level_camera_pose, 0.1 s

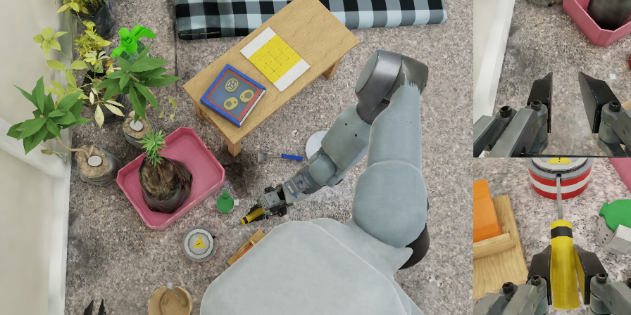R 41 1380 173, -68 64 -37, -47 0 88, 20. L -339 1186 -61, -7 71 70, 100 0 9, 23. Camera 1436, 0 97 25, 100 0 0
R510845293432564463453500588020 L415796235493571570600500509023

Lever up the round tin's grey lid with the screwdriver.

R516846300438567460446500584006 L415796235493571570600500509024
